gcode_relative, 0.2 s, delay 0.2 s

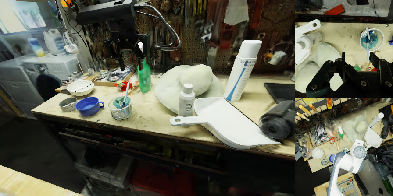R 430 -400 223, 4 -4 -100, 1 100 -4, 63. Camera 63 -571 365, 79 27 -55, 27 -96 -8

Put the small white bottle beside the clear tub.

G91 G1 X-1.3 Y-49.3 Z-2.7 A0.3 B-0.1 C-0.5 S81.6
